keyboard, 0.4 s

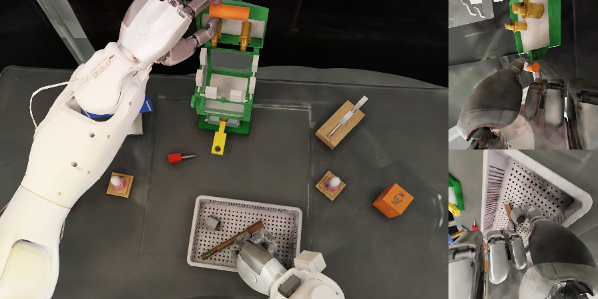R 76 922 83, 14 73 67, 92 16 -37, 38, tips -51 -69 200, -48 -118 200, -25 -77 96, -5 -80 91, 13 -87 82. L -13 572 422, 70 39 59, 7 -87 49, 18, tips -43 82 193, -43 109 194, -25 77 98, -4 79 93, 14 85 83. Camera 950, 0 95 30, 100 0 0

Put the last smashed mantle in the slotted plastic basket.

R> d5 r17 w3 z2 L> x18
